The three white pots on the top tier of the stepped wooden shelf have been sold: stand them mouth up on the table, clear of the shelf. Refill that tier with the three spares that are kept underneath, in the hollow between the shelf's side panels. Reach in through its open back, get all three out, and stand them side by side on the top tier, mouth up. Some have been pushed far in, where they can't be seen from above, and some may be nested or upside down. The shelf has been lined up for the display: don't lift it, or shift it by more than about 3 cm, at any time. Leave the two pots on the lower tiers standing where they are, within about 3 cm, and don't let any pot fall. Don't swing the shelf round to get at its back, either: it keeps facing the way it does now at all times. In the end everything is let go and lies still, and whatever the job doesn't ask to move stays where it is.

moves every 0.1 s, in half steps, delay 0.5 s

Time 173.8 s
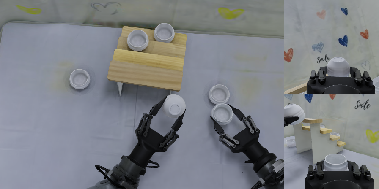C575 R550822329445525580582499557061e564769187 L517786328556480580581535453060e392780237

R500504500 L504502498560478585490e502496524
R498504500 L500508500558474584490
R498504500498500500516 L502502500560476585490
R498504498498500500516 L500506502560474587490
R498504498500500500513 L491510507567468595490e525514430
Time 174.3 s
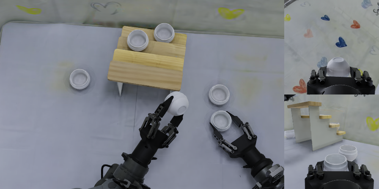C575 R551833328446525580583500556061e563771190 L518782328556477579551585488060e393780242

R500502500500500500505 L487510509575464606490e522510445
L487510509582462614490e517508457
L485506509587460621490e510504477
R502484494 L482502525569462595490e501498520
R507468490 L477498538547466566490
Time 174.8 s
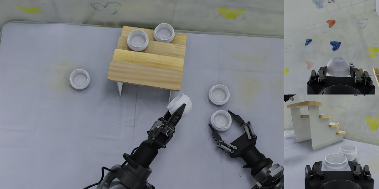C575 R551833328446526580583500556073e563771190 L520781326559477578483590540060e395781238

R513444485 L485492545528478534490
R519432481 L495496540513488517490e495480600
R515442483 L500502530507490513490e498482578
R511454485 L502500532507490515490
R509458485 L499504536507488517490
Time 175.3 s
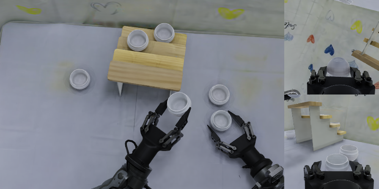C575 R550832327445526580583501556076e563770189 L519783329556479580427532560060e398782236

R509470491 L498498528507492511490e506482559
R506486494 L500500522505494508490e506482551
R504494498 L500502524503494508490
R502496500 L500502524503494508490
R502496500 L499502520504494506490e509484539
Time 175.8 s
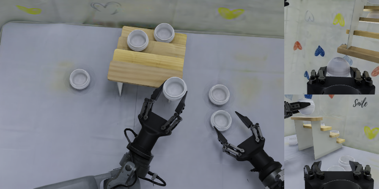C575 R553819324446526580583501556076e565766182 L516783339549479585415511552060e397778254

R502496500 L497502516504494504490e506478549
R502496500 L503502508
L506510504
L503514508e510486531
L501512508500498502490e509480539
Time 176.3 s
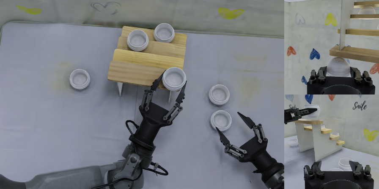C575 R553816323446526580583500556076e566764181 L516783345545479587412503547060e399775264

L504504504
L504504500
L500504502500500502514
L500502502500500500511e503490516
L500502502500500500508e503492514
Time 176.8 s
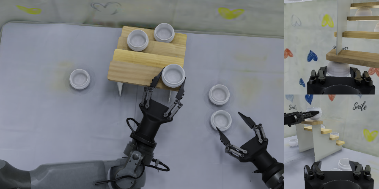C575 R554816323446526580583500556076e566764181 L516784348543479588411501545060e401772272

hold
hold
hold
hold
hold
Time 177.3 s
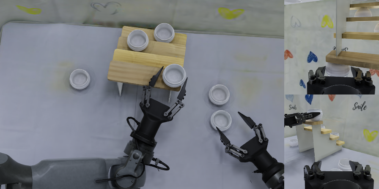C575 R554816323446526580583500556076e566764181 L516785348544479588411501545069e402770276

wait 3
L491494485
L484490469
L483490453497506492500
L486492445493512481500e470492498
L490494449492516477500e472490500
L495494458490518475500
L494494468491516479500
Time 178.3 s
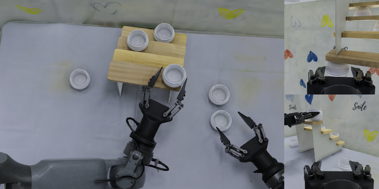C575 R554816323446526580583500556076e566764181 L515784347543479588410500544070e401769276

L496498472493512485500
L497500486489508481500
L500502494484508475500e487564355
L490506503480506470500
L483504507478504470500
